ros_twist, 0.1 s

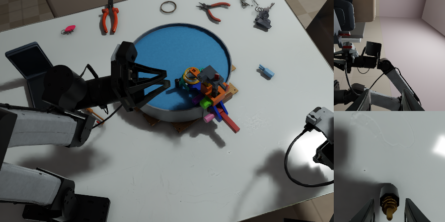R 191 -286 43, 17 17 -97, 72 -69 0, 30. L 239 89 237, 23 -97 12, 2 13 99, 31. Camera -88 -1 737, 46 12 -88, 13 -99 -7

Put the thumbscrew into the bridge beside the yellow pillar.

right_twist: {linear: {x: 0.003, y: -0.004, z: 0.000}, angular: {x: 0.00, y: 0.01, z: -0.06}}
right_gripper: {position: 0.000}
left_twist: {linear: {x: 0.000, y: 0.000, z: 0.000}, angular: {x: 0.00, y: 0.00, z: 0.00}}
left_gripper: {position: 0.030}
